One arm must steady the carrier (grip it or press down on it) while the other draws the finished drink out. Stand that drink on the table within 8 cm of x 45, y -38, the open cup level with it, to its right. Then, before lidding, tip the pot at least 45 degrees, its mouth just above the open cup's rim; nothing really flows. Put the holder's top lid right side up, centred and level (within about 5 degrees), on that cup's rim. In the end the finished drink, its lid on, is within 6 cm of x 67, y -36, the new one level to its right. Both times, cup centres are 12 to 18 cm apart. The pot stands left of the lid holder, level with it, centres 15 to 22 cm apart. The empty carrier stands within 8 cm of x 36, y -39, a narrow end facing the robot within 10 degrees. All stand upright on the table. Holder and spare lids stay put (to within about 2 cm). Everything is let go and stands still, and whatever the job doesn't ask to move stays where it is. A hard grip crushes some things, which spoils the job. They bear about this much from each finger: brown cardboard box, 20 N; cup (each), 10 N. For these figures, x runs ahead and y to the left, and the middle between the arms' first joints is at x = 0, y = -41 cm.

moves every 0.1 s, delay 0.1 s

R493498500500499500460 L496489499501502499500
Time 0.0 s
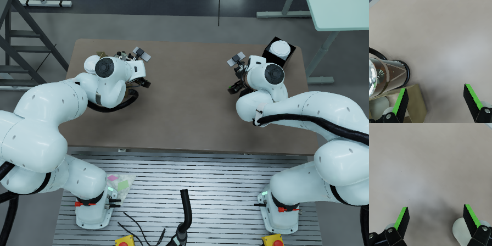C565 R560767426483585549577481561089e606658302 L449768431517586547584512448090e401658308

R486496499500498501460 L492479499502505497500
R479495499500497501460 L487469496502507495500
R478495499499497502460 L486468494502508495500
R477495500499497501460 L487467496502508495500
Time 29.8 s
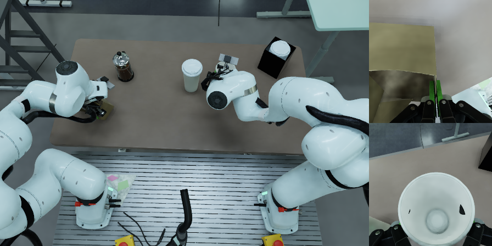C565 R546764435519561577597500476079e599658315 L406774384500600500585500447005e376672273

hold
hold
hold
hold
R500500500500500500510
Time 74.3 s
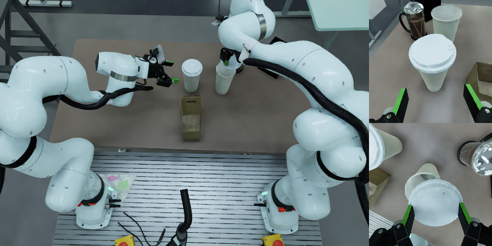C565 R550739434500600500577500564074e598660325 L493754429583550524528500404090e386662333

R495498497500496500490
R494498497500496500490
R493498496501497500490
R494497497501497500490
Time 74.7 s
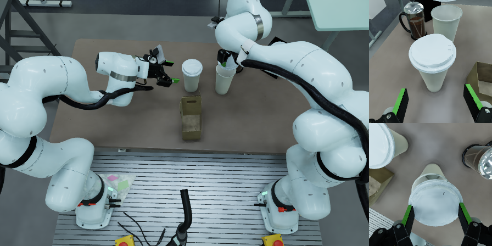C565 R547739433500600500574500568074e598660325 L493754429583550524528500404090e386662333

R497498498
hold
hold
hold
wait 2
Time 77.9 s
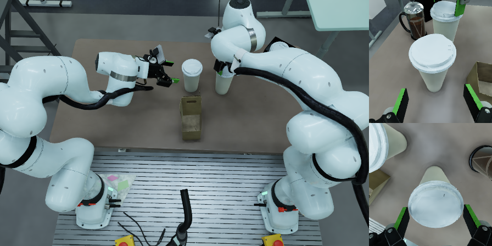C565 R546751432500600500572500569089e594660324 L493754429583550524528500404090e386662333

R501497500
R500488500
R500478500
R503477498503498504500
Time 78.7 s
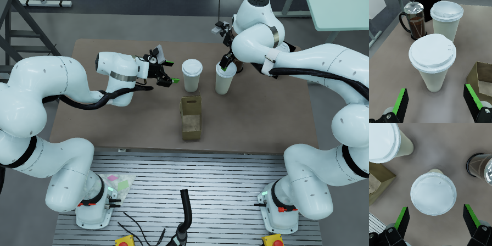C565 R549743431486599508568504574089e623662327 L493754429583550524528500404090e386662333

R509509495511494515500
R512506497510494515500
R511507495510494515500
R510507495510494514500
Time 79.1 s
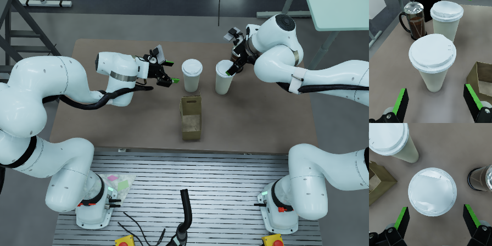C565 R551746430467592519561505579089e643668323 L493754429583550524528500404090e386662333

R511507497510494515500
R511507497510494515500
R511507497510494515500
R507505498506497508500
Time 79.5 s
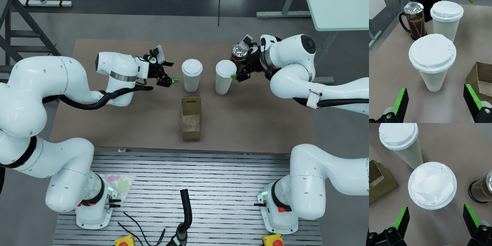C565 R556749427444578529551504586089e661679317 L493754429583550524528500404090e386662333

R506505498505497507500
R505502500506496507500e521524500
R507504498506496511500e528533499
R506505498503497506500
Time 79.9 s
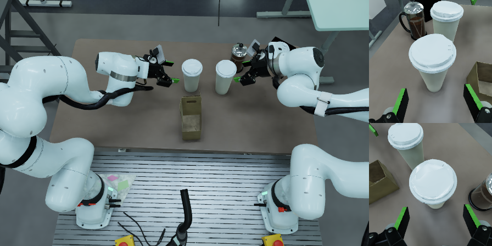C565 R558750426434567533546502589089e669687315 L493754429583550524528500404090e386662333

R505503501503498504500
R503502501504498505500
R506504499505497509500
R507505497505496508500
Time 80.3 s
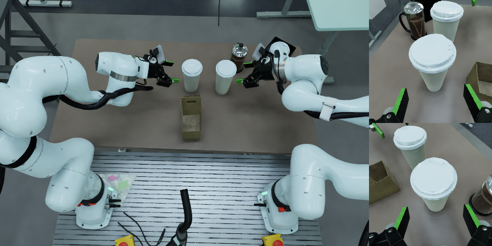C565 R559751426428561534544501590089e675695315 L493754429583550524528500404090e386662333

R505503499503498503500
R502501501
R500501502
R501501502
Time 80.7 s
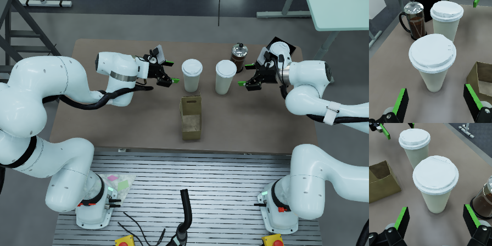C565 R560752425423554534540499591089e680703313 L493754429583550524528500404090e386662333

R501501502
R501501502
R501501502
hold
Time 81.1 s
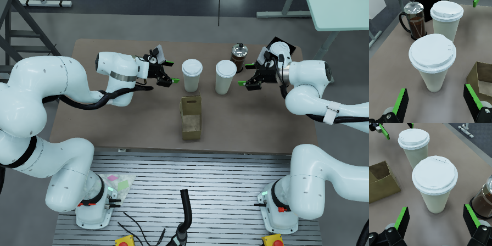C565 R560752425423554534541500591089e680703313 L493754429583550524528500404090e386662333

hold
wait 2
R495503502 L505503501
R491506504 L510505503
R482510508 L519510507
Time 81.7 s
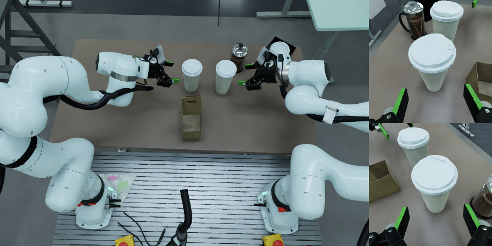C565 R560753425424555534541500591089e680702314 L493755429583550524528500404090e387662333

R478513510 L523512510
R477515511 L525514510
R478515511 L522511509
R488509507 L515507507
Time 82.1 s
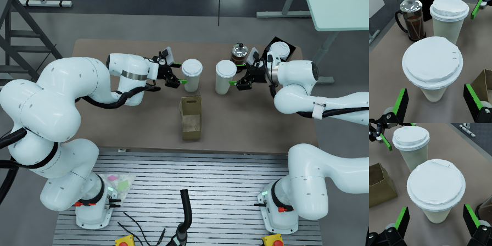C565 R551759429424555534540500591089e675698326 L502760431583551523528499404090e410661331

R489508506 L515508506
R488509506 L515505508
R486511507 L514505508
R486508506 L514508505
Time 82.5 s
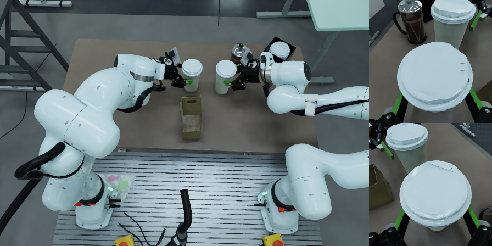C565 R546763431424555534540500591089e671696333 L508764433583551523527499404090e433665324

R496503504 L509502503
L502497503
R501500500500500501490 L499497501501500499489
R501500499500500501490 L501497500501500499489
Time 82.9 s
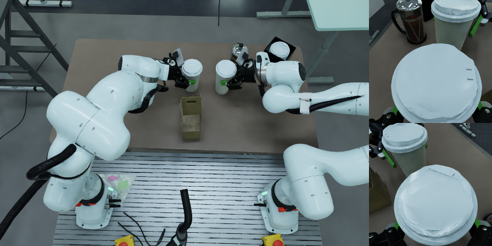C565 R543764433424555534541500591089e668695338 L511766434583551524528500404090e438667323

R501499499500500501492 L501497500501500499492
R500499499 L501497500
hold
hold
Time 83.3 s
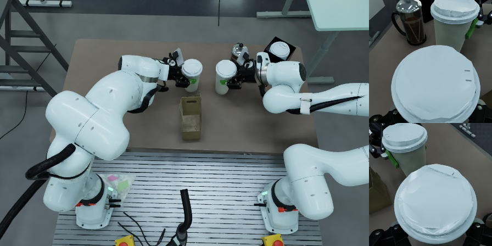C565 R544764433423554534541500591079e668695338 L511765434583550524528500404079e438667323

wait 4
R500498500 L500498500
R500495500 L500495500
R500489500 L500489500
R501485500 L499485500
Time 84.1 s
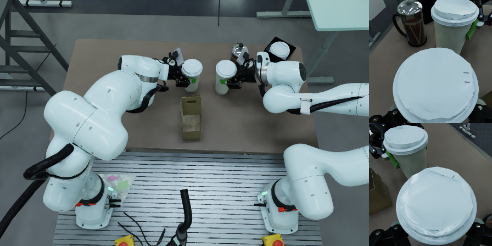C565 R543762433423554534541500591079e669695337 L511764434583550524528500404079e436666323

R501476500 L500476500
R501471500 L500470500
R501481500 L500480500
R501495500 L499494500
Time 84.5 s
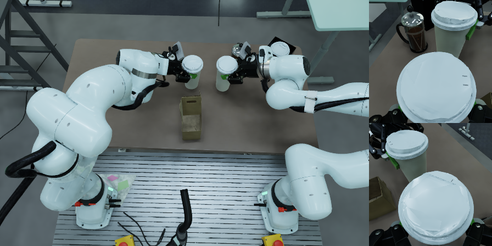C565 R544753433423554534541499591079e670694333 L511754434583549524528500404079e427663324

R499502500 L500503499
hold
hold
hold
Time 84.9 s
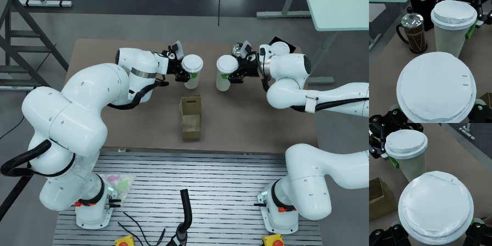C565 R544753433423554534541500591079e670694333 L511754434583550524528500404079e424662324

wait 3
R496501506 L496501506
R492501512500502500500 L493501512
R485501523500503500500 L487501522500499500500
R481501529500504499500 L486501527
R479502532500505500500 L484502530500498500500
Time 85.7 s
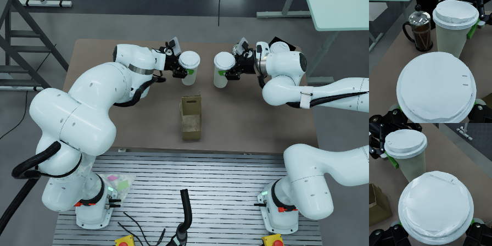C565 R540753439424554536543500590079e665692339 L507754441583550525529500404079e430664325

R480502532500505500500 L485502529
R480503530500505500500 L485501529500498499500
R481502531500504500500 L485500530
R481501532500504500500 L484501530500498500500
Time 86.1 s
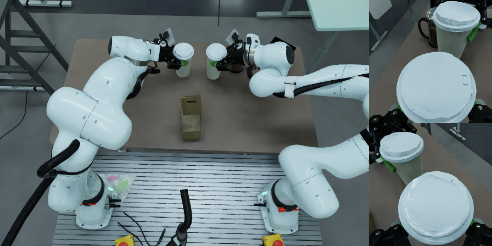C565 R532754452426554541549500587079e653688350 L500755453582550527531500405079e438669330

R481502531500504500500 L485501530
R481502532500505500500 L486501530501498500500
R480502531500505500500 L485501530
R488502519500503500500 L491500518
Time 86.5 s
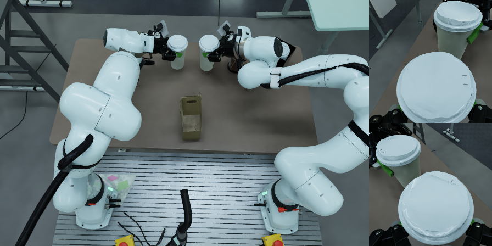C565 R525754463428553545553500585079e643687358 L495756464581551529533500406079e443673337

R491501517500503500500 L494499515
R493502516 L493500515500499500500
R488502520500503499500 L490501519
R489506512 L494506512
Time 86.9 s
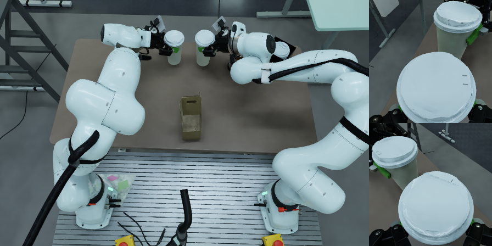C565 R520755472430553548557500582079e635688364 L490757472581551530535500406079e445677343

R497511506 L500508505
R501512502 L502510502
R500509502 L500507502
R498506501 L499504502
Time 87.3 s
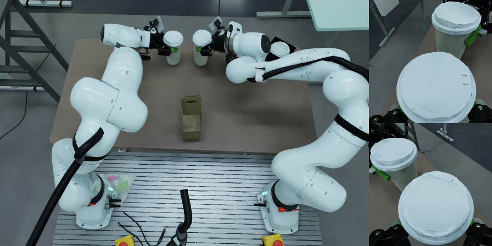C565 R518759474431554549558500582079e631689366 L489761474581551530535500406079e446680346

R499506501 L500504501
R500507501 L501505501
R500508500 L501506501
R500506500 L500503501
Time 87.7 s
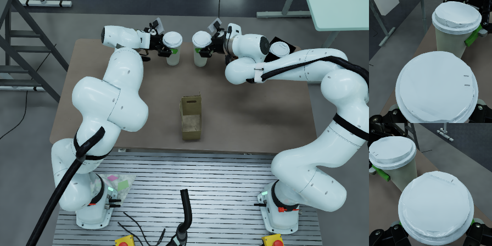C565 R518761475431554549558500582079e631690368 L489763474581551530535500406079e447681347

R500502500
hold
hold
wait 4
R500500499499500501511 L500499499500499500510
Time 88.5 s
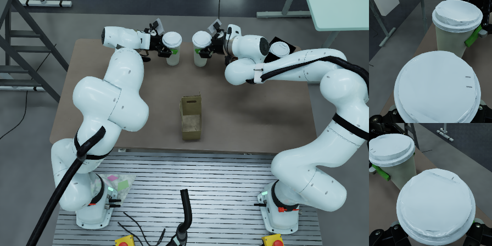C565 R518762475431554549558500582079e631691368 L489764475581550530535500406079e447681347

R500500499500500501511 L499499499500499500510
R501500499500500500508 L499500499500499500508
hold
R505496497 L494497498
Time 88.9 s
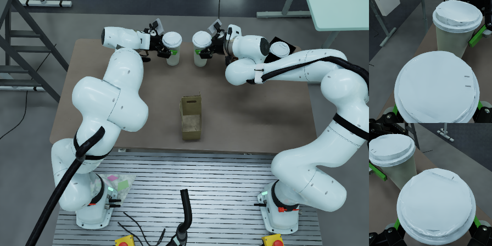C565 R518762474431553549558500582089e631691368 L489764475581550531535500406089e446681347

R509493494 L490494496
R517488488 L482488492
R521485485 L478486489
R522482484 L475483488
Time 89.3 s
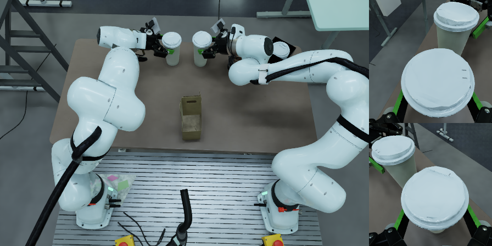C565 R522759472431553549558500581089e635689364 L484760473581550531536501407089e444678345

R521480484 L476482488
R519471485 L478472488
R520464485 L478465489
R513476491 L487476493
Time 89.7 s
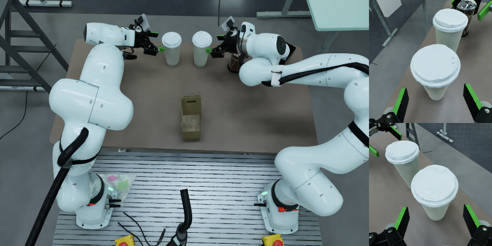C565 R530748466431553549558500581089e643685356 L474751469581550531535501406089e436671341

R505494495 L496494496
R497504499 L503507499
R497500501 L502502501
L499499502
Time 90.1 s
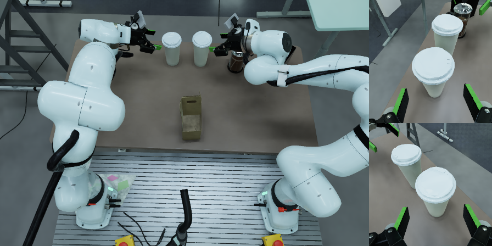C565 R533745464431554549558500582089e646683351 L472747468581550531535500406089e431668338

hold
hold
hold
hold
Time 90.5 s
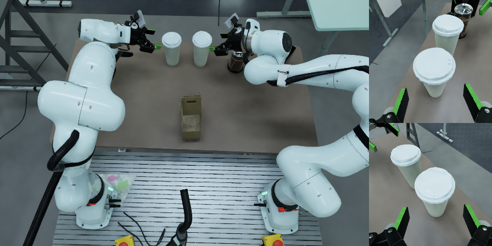C565 R533745464431554549558500582089e646683351 L472747468581550531535500407089e431668339

hold
hold
hold
hold
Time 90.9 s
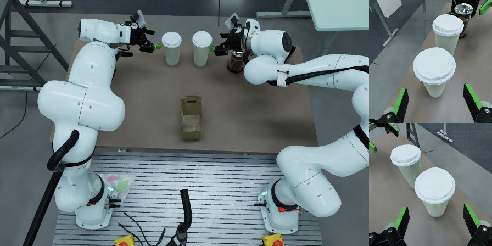C565 R533745464431554549558500582089e646683351 L472747468581550531535500407089e431668339

hold
hold
hold
hold
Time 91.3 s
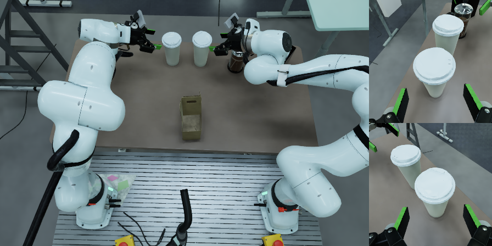C565 R533745464431554549558500582089e646683351 L472747468581550531535500407089e431668339

hold
hold
hold
hold
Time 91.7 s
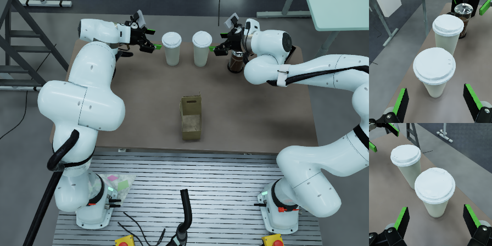C565 R533745464431554549558500582089e646683351 L472747468581550531535500407089e431668339

done
